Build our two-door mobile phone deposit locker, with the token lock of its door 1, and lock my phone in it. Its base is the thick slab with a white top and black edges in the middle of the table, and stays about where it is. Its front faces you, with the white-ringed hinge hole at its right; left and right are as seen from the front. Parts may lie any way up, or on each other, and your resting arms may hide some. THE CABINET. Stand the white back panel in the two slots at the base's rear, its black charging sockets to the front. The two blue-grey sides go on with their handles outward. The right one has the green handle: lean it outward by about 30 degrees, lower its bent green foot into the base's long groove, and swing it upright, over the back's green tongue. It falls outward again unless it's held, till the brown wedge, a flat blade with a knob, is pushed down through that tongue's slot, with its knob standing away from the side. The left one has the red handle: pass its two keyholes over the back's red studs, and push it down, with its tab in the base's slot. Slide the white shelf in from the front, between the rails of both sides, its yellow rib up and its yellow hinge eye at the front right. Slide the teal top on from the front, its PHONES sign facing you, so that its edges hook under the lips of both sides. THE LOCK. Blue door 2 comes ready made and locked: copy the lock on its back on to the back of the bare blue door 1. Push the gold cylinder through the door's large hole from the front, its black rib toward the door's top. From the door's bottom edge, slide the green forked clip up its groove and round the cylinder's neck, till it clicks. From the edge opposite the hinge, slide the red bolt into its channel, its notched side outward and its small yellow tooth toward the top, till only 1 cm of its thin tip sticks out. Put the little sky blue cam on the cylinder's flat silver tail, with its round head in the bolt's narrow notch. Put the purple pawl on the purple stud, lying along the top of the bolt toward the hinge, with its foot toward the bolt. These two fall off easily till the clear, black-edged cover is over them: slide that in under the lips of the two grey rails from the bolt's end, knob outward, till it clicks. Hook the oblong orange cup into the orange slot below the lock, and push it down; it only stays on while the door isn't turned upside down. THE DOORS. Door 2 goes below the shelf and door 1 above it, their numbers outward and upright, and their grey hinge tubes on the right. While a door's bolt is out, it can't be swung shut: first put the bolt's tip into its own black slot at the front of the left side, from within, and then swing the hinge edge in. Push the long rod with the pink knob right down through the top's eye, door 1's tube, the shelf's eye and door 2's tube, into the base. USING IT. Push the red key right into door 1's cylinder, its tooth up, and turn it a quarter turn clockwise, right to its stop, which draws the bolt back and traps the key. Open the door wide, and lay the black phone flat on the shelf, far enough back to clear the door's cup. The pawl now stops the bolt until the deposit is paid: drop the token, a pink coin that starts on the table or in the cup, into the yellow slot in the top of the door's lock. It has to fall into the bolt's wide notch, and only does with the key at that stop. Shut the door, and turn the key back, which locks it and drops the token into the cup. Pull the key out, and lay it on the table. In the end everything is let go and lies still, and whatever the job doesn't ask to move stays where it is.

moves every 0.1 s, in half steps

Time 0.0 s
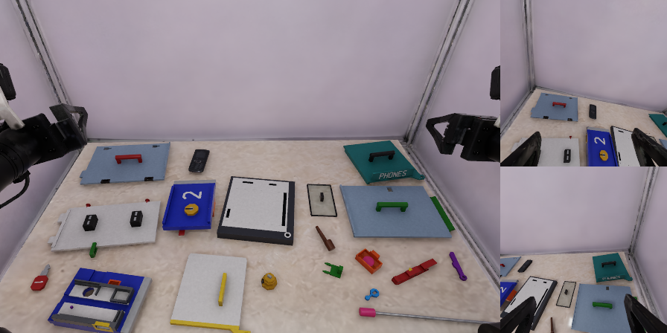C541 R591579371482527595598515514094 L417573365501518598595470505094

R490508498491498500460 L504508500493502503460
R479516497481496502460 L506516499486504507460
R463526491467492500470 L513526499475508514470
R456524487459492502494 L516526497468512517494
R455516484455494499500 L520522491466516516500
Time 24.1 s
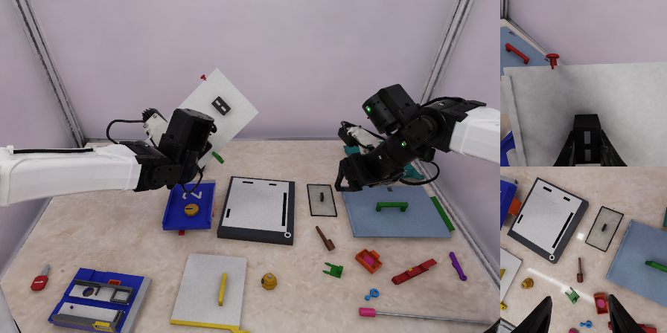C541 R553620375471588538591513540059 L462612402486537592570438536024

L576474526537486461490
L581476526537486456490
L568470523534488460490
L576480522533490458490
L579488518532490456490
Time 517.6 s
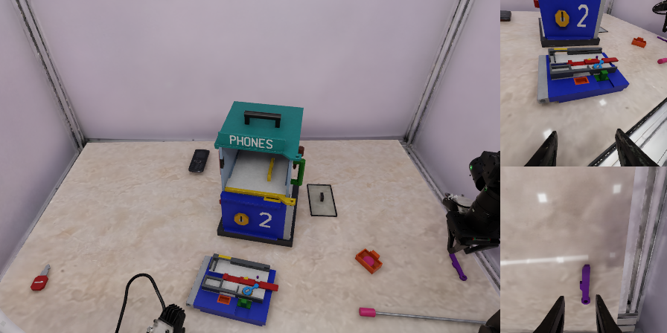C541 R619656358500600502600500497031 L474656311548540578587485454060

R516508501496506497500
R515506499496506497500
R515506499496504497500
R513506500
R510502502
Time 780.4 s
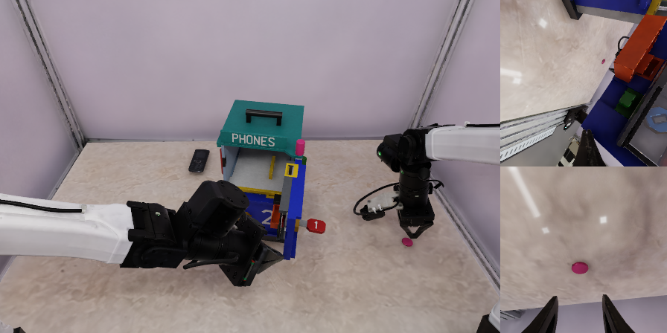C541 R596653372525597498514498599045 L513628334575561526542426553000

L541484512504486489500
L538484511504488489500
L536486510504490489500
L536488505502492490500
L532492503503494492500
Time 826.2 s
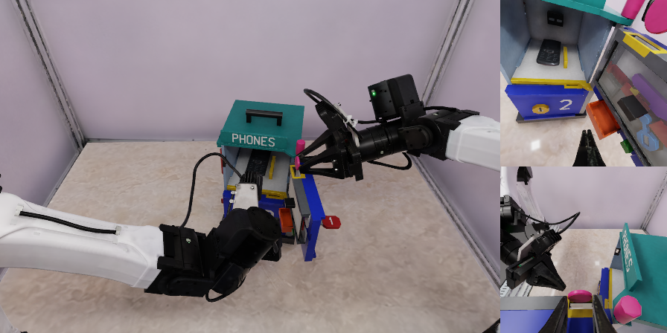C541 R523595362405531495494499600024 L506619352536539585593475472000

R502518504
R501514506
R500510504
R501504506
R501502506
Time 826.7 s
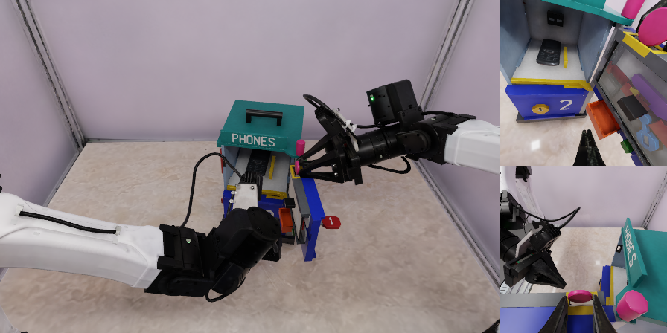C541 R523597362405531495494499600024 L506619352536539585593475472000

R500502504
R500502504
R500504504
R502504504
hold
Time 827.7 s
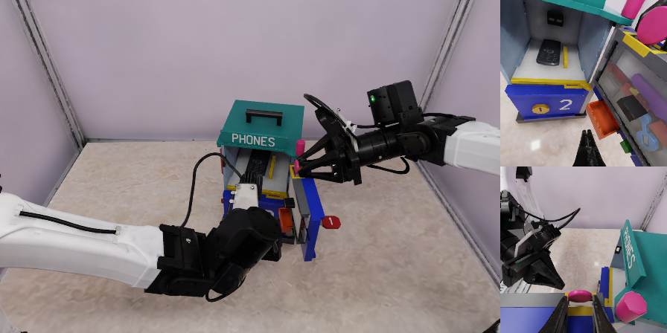C541 R523597362405530495494497600024 L506619352536539585593475472000

R500508500
R500508500496500497514
R500508500496500497507
R500508500496500497505
R500508500
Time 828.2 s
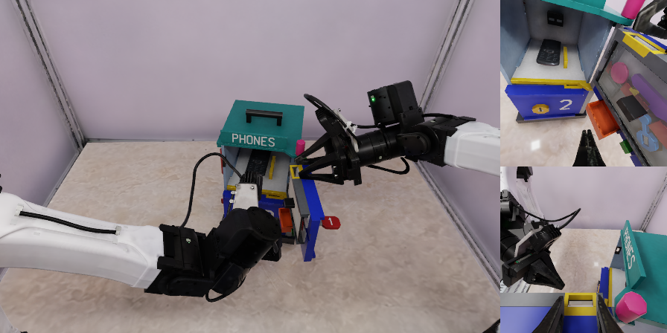C541 R523597362405529495494496600032 L506619352536539585593475472000

R500508500
R500506500
R500506500
R500506500
R501506502
R499506503
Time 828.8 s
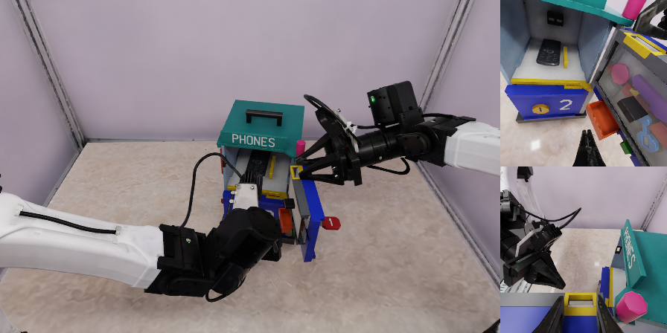C541 R523597362405530495494497600032 L506619352536539585593475472000

R499506503
R499504503
R499504503
R500504504
R499504503
R500504504
R499504503
R500504504
R499504503
R499504503
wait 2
R520492504 L475494507499498507540
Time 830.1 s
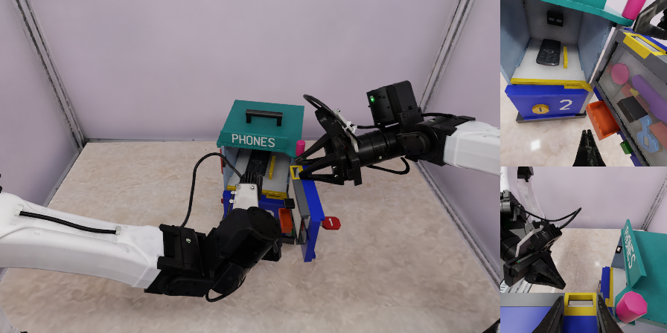C541 R523597362405530495493497600032 L506619352536539585593475472005

R539480504 L450488515498494514540
R551472505502504499500 L423482519497492521537
R557466504 L405472523494492525508
R551460496504504503500 L398472523493492528500
R542456491508510503500 L397480522491492533500
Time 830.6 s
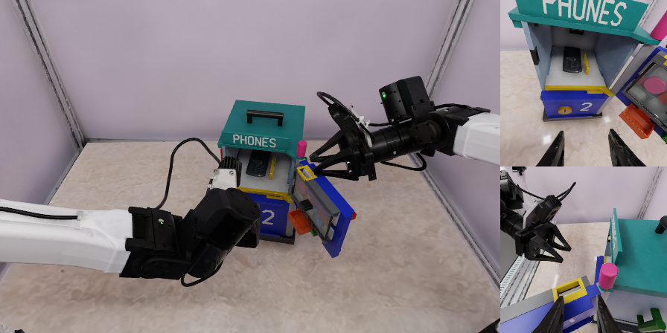C541 R531598365406534498499502600032 L494614355529543586596482477045

R536454487512516503500 L398492517490494536500
R530454488515522504500 L397498515487494539500
R521458488514518507500 L423500510490498531500
R520462495516524506500 L421496511489498529500
R519466502519530507500 L421492511488498530500
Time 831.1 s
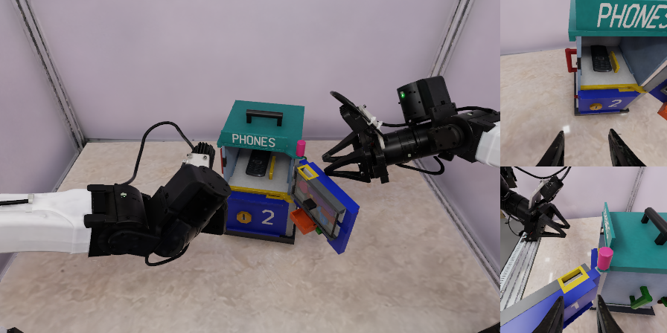C541 R536597364408538510511500599032 L479611358518551584598496481045

R519468502519532507500 L417488512489496527500
R515472499522538510500 L422482512490496525500
R509484500525544510500 L434476509490498522500
R492504488527544516495 L457478507493500514500
R481510483531542523495 L477480507495500509500
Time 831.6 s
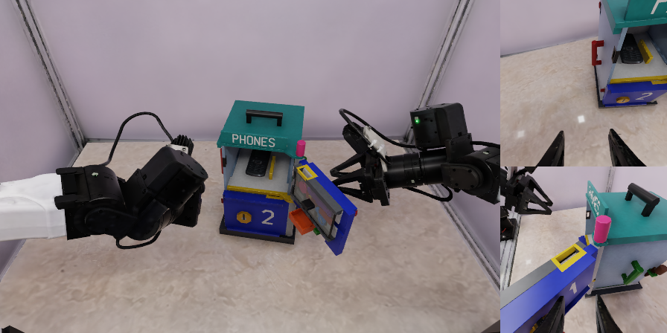C541 R538606360415542532532495594029 L466611360509558581598507484045

R481490491530534526490 L490484502
R479472499530526530490 L497482504
R478454501530520535490 L498480505
R472446502529512533490 L501480506
R468440502524506528491 L501482506
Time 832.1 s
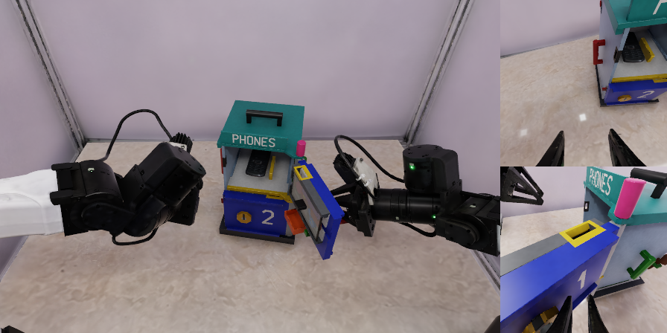C541 R534614357418535544544490589012 L466609360508559580598508484045

R466442512520504524492 L500490504
R465448514516502521494
R460446510516504521495
R459446506514508520500
R456446505513516518500
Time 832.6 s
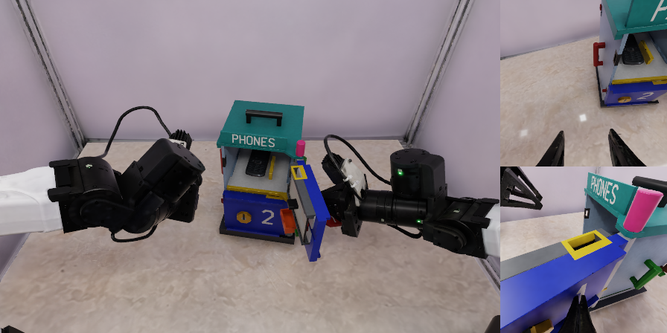C541 R528614357418532547546489588000 L465608360508559581598509484045

R455446508512520516500
R458446513512524516500
R459444517512526516500
R462442522511530519500
R461422529516530524500
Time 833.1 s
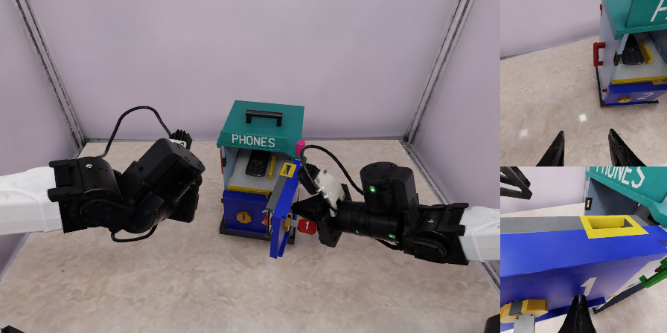C541 R521619357426538556555485582000 L465608360508559581598509484045

R459406535518532529500
R461402538517532532500
R462402542517532532500
R465402543515532533500
R468402546515532533500
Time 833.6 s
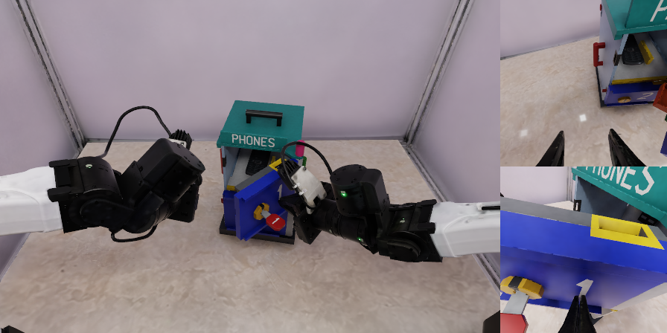C541 R515619361437538568567481572000 L465608360508559581598509484045

R471404547516530534500
R475404545516528534500
R478406543515526533500
R482406533515520533500
R485408529515518533500
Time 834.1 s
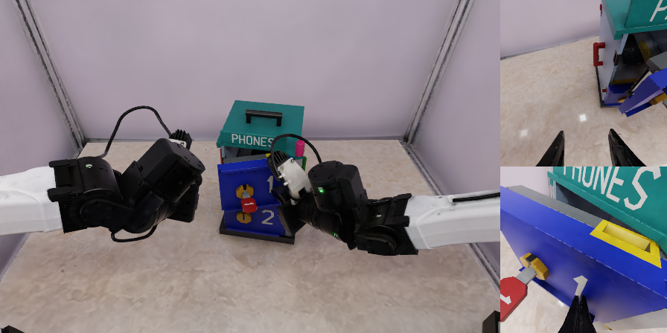C541 R512618368447536577576480561000 L465608360508559581598509484045

R487410524515516533500
R485412525514516531500
R486412526514516531500
R487412528513516532500
R487414528513516532500
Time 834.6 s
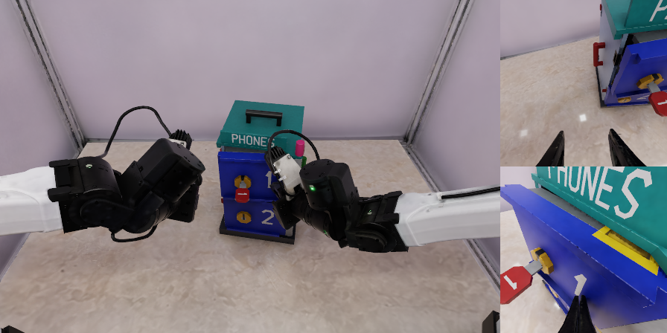C541 R512617371453535581581479555000 L465608360508559581598509484045

R488416521513512532500
R490418516512508530500
R490420511512506530500
R490420511512504530500
R492420511512504530500
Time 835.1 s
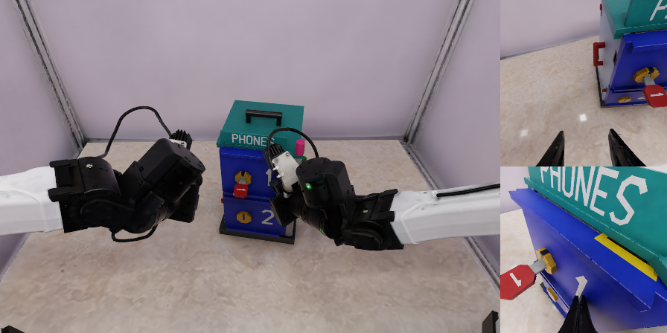C541 R511617372455534583582479553000 L465608360508559581598509484045

R489420510514504529500
R491422509513504527500
R492430506512502525500
R496442506510502522500
R499456503508500516500
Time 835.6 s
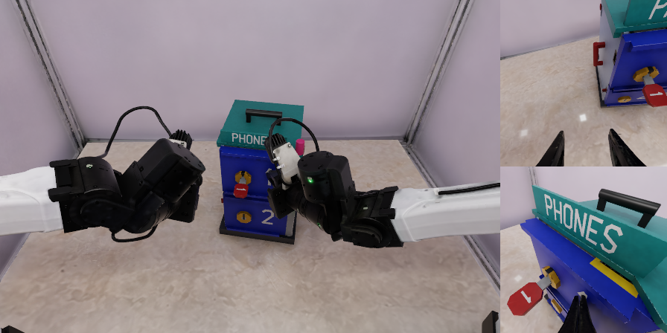C541 R510611373453527584584485552000 L465608360508559581598509484045

R501470502507500510500
R503482501
R503496501
R503508501
R503510501
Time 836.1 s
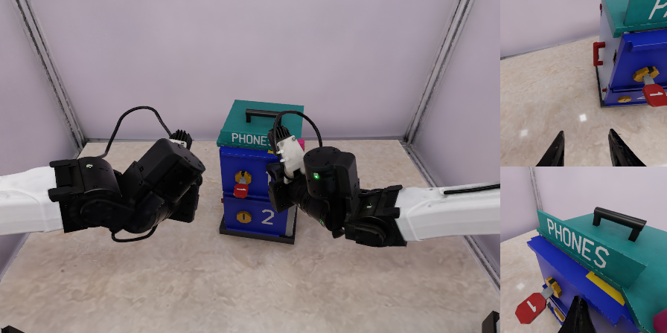C541 R509606373452522585585488551000 L465608360508559581598509484045

R503510501
R503510501
R503508501
R503508501
R503508501
R503508501
R502508499
R509508481
R514508460496500497500
R520536453492492502500 L520498495500502504500
R520570449486484502500 L540494490500502509500
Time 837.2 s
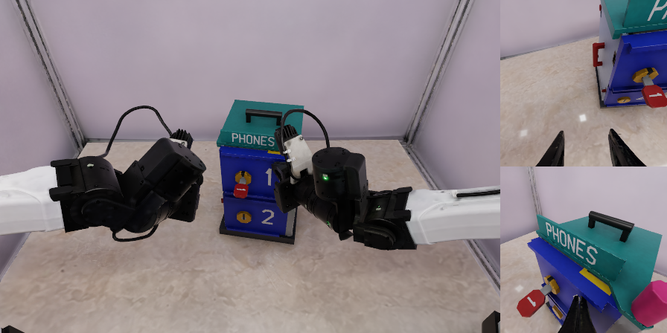C541 R513605370453521586586488550000 L467608361508559581598509484045

R511594453483478501500 L547494487499502512500
R501606455479472503500 L558502482502498510500
R497600455480468509500 L561510480506492508500
R497592455480466514500 L568512484511488504500
R490566460484472512500 L545510488509490505500
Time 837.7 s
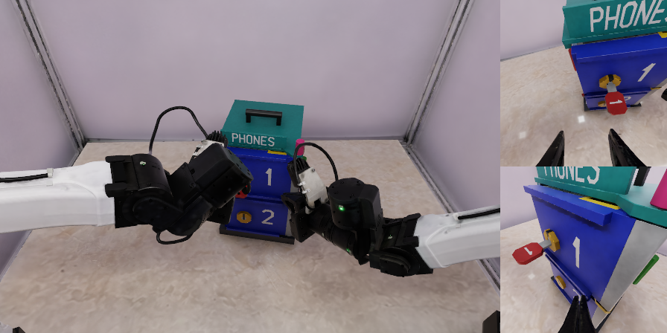C541 R518622365444528578580493560000 L482609360508558581598510483046

R486548465485474511500 L534510493511488499500
R482538466487478510500 L523504498511488495500
R487548468486480507500 L531502501514488491500
R492554468486482502500 L535504499513492490500
R492550473487484501500 L528502498512494492500
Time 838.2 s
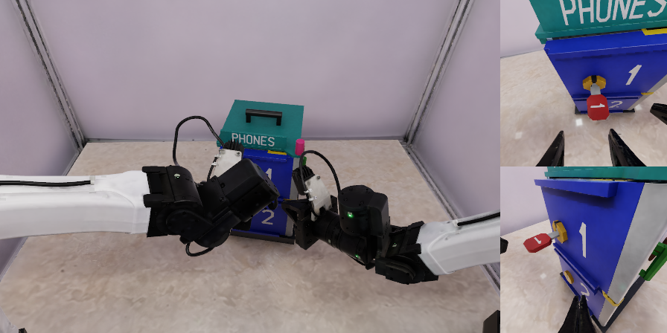C541 R517624363437526573575499566000 L489612360506555583599508488046

R491546476487486500500 L519496502510494493500
R490544478488488499500 L512494507509494496500
R490544478488490497500 L511496508508496498500
R490544478487490495500 L509500509506496499500
R492548479487492495500 L506500513505496502500
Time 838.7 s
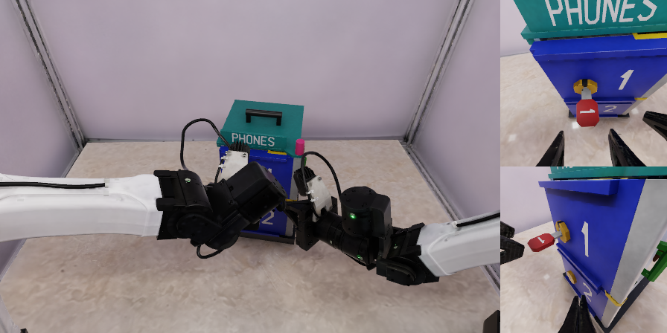C541 R517625363434525571574501568000 L492613361507553584599505489046

R493544481489492494500 L508500512505496502500
R495532485491494495500 L502498510505496502500
R496512491 L497498508505496502500
R496500495 L492496506505496502500
R498498496 L491496504504496503500
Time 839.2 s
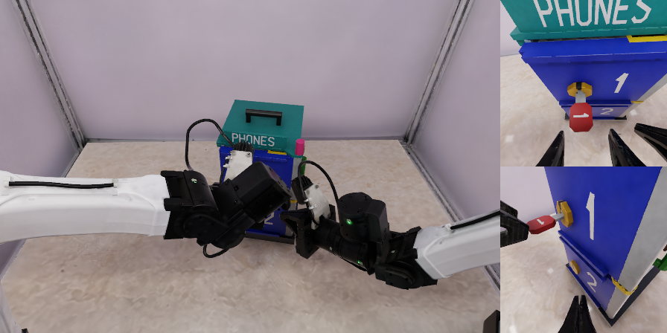C541 R517630361433530568572503569000 L494614362508553585599503489046

L490498502504498505500
L490498502504498505500
L490498502504498505500
L492500502503498505500
R501496502 L491502500
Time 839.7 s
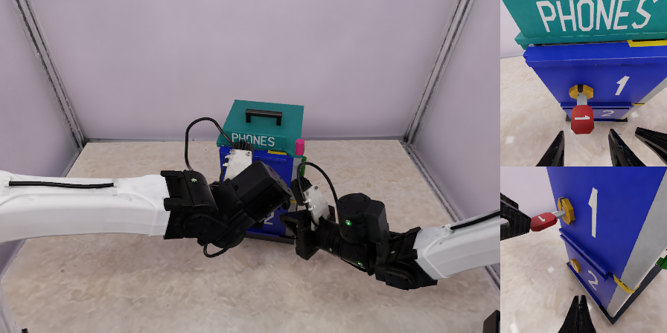C541 R517631360433531568572503570000 L493613363507551586599504490046

R501494502 L493504499
R501494502 L495504498
R499494503 L495506498
R498494501 L496506497
R498494501 L496506497
R498494501 L496506497
R498494501 L496506497
R498494501 L496504497
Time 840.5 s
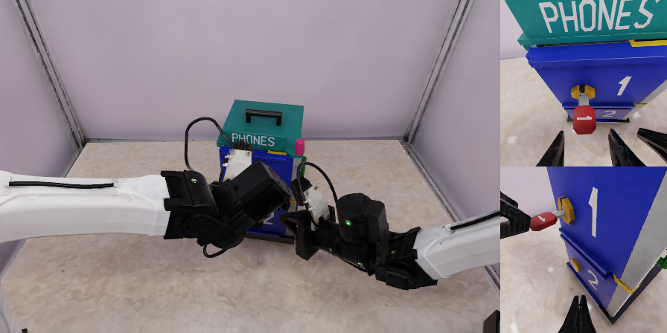C541 R517631360433531568572503570000 L493613363506551586599505490046

R498494501 L499504498
R498494501
R498494501
R498494501
R498494501 L502504508500500500494
R498494501 L501508515500500500494
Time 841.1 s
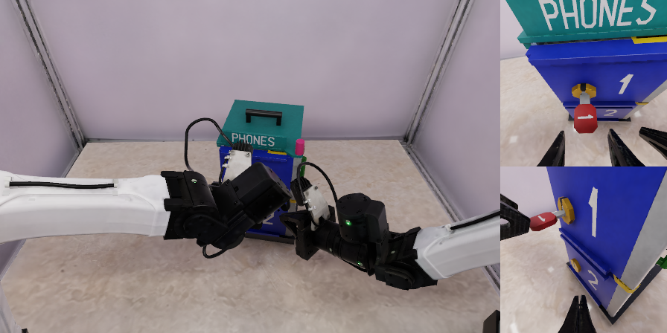C541 R517631360433531568572503570000 L492613363505551586599506490042

R498494501 L501510517
R498496501 L505512520
L510512517
L515512517499504498500
L517516517
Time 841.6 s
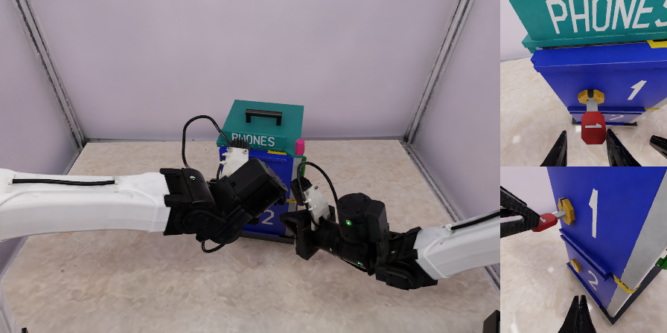C541 R517630360433530568572503570000 L491614366503551586599508492040

L517520518
L519516513
L518516509496504497500
L517516503496504497500
L517516503496504497500
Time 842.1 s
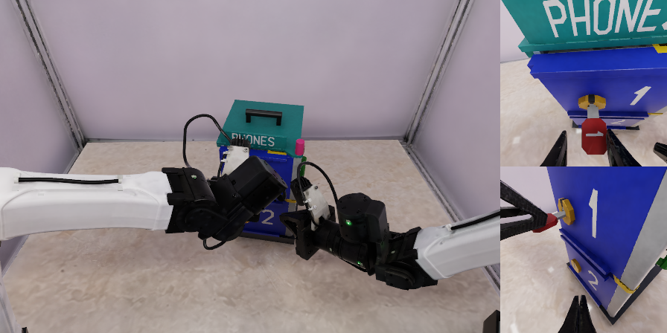C541 R517630360433530568572503570000 L491614368503550586599508492040

L517516503496504497500
L516516501496504497500
L514516502495504498500
L511514499496504500500
L506504499
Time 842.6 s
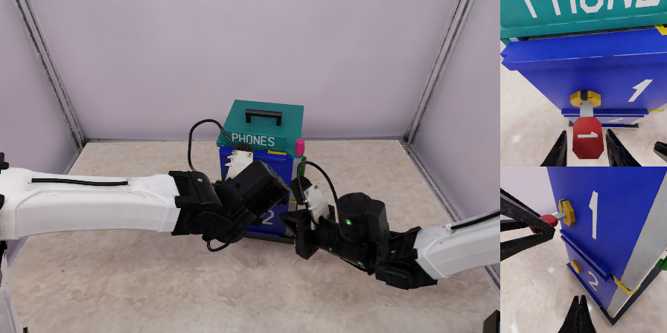C541 R517630360433530568572503570000 L493618368504552585599508490040

L502490499
L500484500
L500484500
L500484500
L500486500
L500486500
L500486500
L498486501
L498488501
L498488501
L500488500
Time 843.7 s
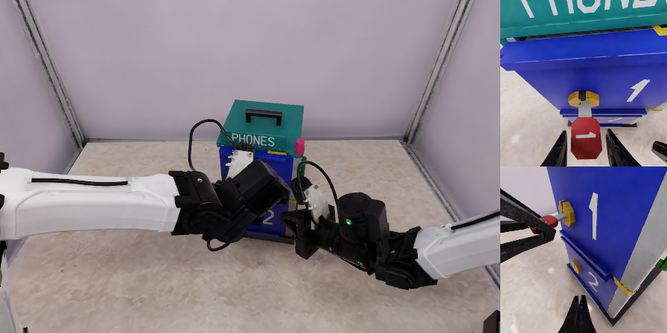C541 R516630360433530568572503570000 L493617368505552585599507490040

L500492500
L500496500
hold
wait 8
L500498500500500500460
L500498500500500500460
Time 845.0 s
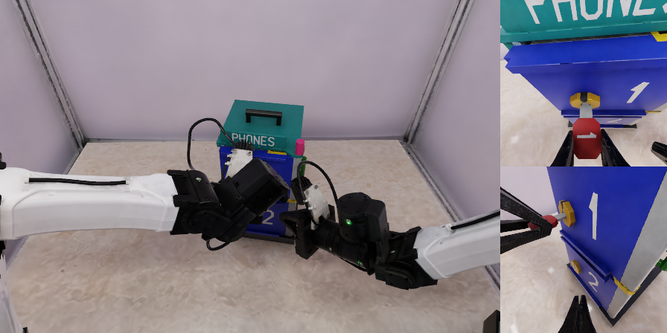C541 R516630360433530568572503570000 L493617368505552585599507490028

L500498500500500500473
L500498500500500500473
L500498500500500500473
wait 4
L500498500497502493490
L500498500495502485490
L500496500493504475490
L500496500488506466490
L499498503488506459490
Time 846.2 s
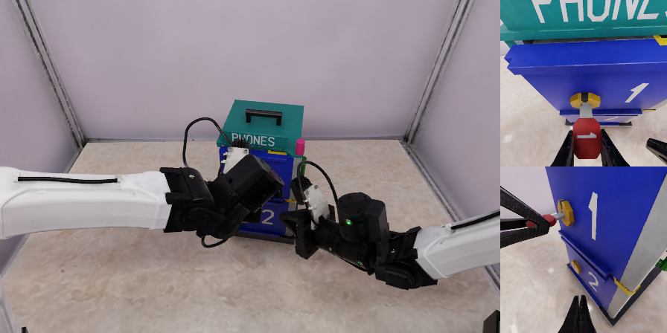C541 R516630360433530568572503570000 L493616368510555583599500488027

L502498504488506455490
L503498505490504454490
L503496505490504454490
L501496506491504453490
L501496506491504453490
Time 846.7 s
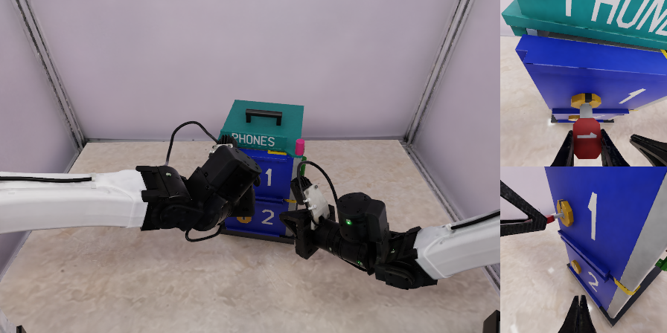C541 R516630360433530568572503570000 L492616368525557579597478485027

L501498506491504453490
L501498506493502452490
L502498508493500452490
L501498506493500452490
L502498508493500452490
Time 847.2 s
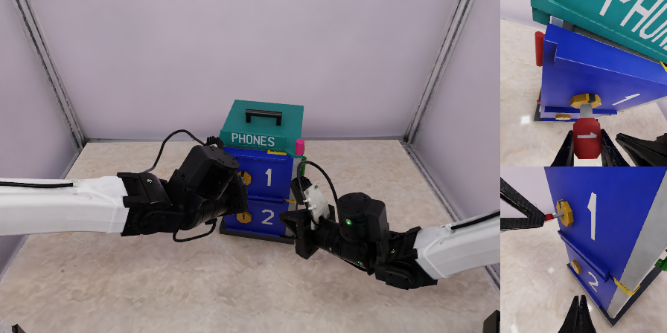C541 R516630360433530568572503570000 L492617368538553575589457486027

L501498506493500452490
L501498506493500452490
L501498506493500452490
L501498506493500452490
L501498506493500452490
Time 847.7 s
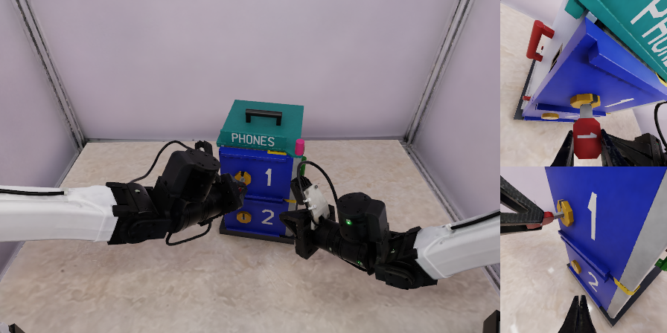C541 R516630360433530568572503570000 L492617368549547574577437489027

L500498504495500452490
L500498504495500452490
L499498503493502452490
L499498503493502452490
L497498504493502452490
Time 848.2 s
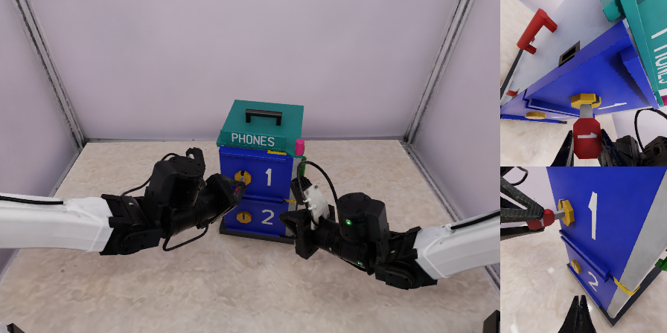C541 R516630360433530568572503570000 L493617368558537573560421492027

L498498501493502452490
L498498501494502459490
L496498502496502464490
L497500504499502474490
L497500504500502480490
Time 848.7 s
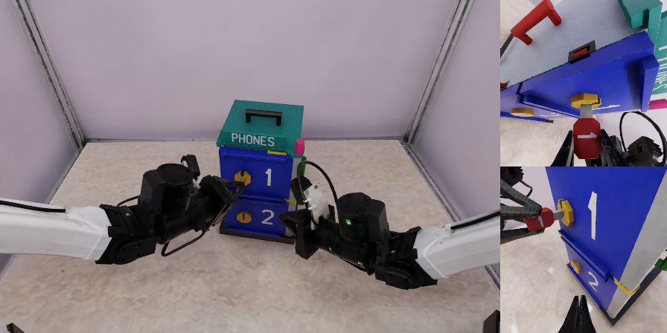C541 R516630360433530568572503570000 L493617368563529572546411496027

L497500504500502487490
L498500505501502488490
L498500505502502490490
L498500505503502492490
L500500504504500494490
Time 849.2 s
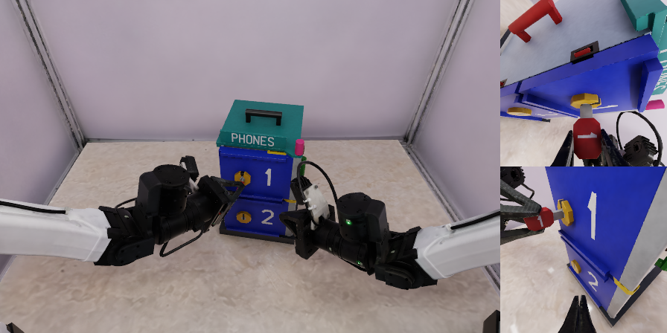C541 R516630360433530568572503570000 L493617368565527571542409496027

L500500504
hold
hold
hold
hold
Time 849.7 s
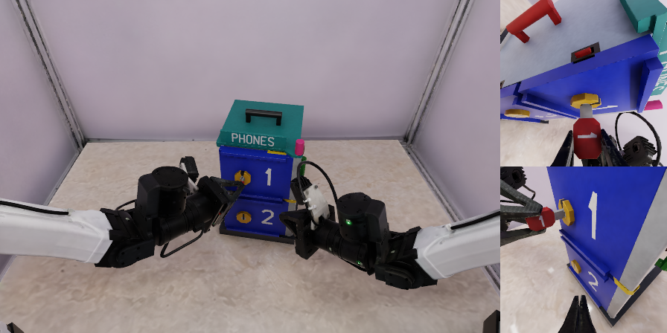C541 R516630360433530568572503570000 L493618368566525571540409495027

L500500500498500492490
L500500500498500486490
L500500500495500476490
L500500500495500469490
L500498500494500468490
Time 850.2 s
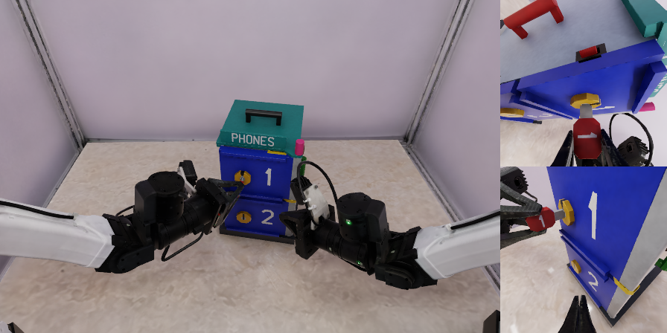C541 R516630360433530568572503570000 L493618368568519571530405496027

L500500500493500466490
L500500500493500466490
L500500500492502464490
L499500498492502464490
L499498498492502464490
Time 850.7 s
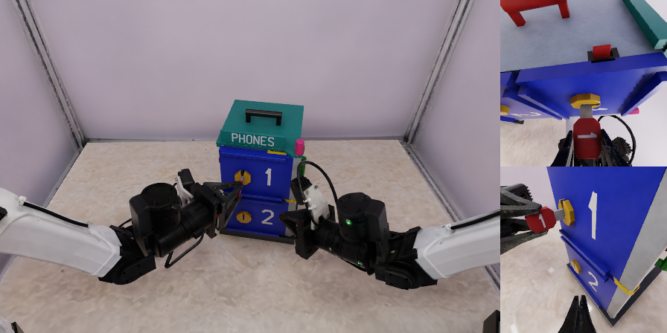C541 R516630360433530568572503570000 L493618368570507571510400500027

L501500497492502464490
L502500495492502464490
L503500496492502468490
L502500495493502475490
L502500495494502483490
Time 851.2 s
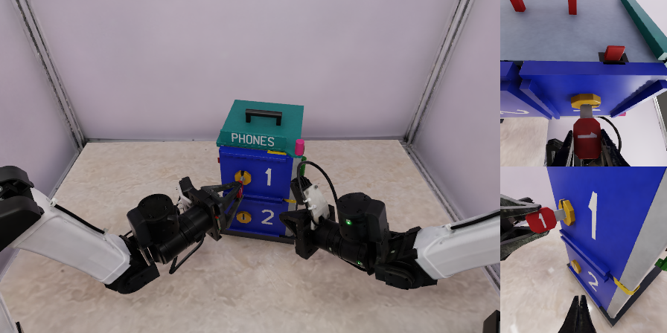C541 R516630360433530568572503570000 L494618368570496571492400503027

L500500496495502489490
L501498497497502493490
L501500497495502494490
L503500496495502494490
L503500496496502495490
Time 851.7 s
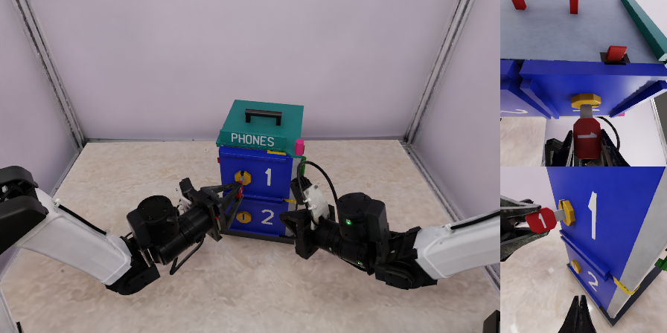C541 R516630360433530568572503570000 L494618368570495571490401503027

hold
hold
hold
hold
hold
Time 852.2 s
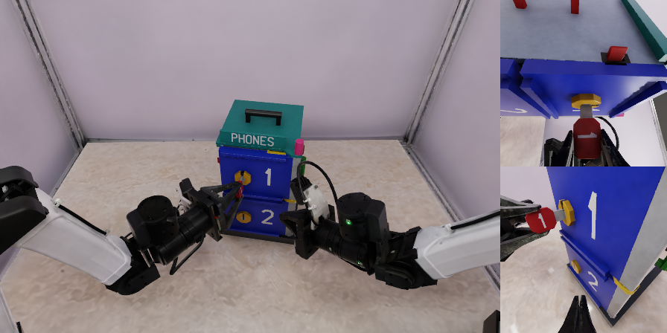C541 R516630360433530568572503570000 L494618368570495571489401504027

hold
L501500497497500495490
L501500497498500490490
L501500497499500498490
L501500497501500506490
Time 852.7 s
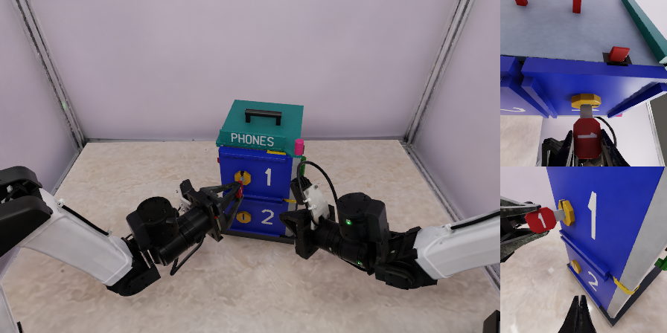C541 R516630360433530568572503570000 L494618368570494571486401505027

L498502501503500516490
L498502501504498522490
L498502501504498527490
L498502501505498529490
L499502503505498524490
